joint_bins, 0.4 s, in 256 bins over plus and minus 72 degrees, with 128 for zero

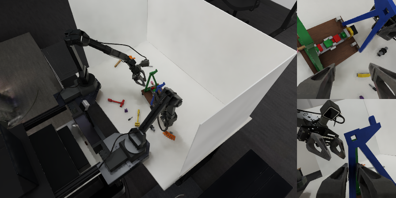R joints 0 43 46 108 108 -159, 309 -95 176, 27 90 33, 93 -16 -32, 11. L joints -34 -4 39 -48 28 43, 292 17 196, 26 -58 -77, -67 -69 29, 54. Camera -222 -696 1231, 36 46 -81, 79 -61 0

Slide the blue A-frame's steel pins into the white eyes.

129 132 127 129 129 126 0 128 128 128 128 128 128 208
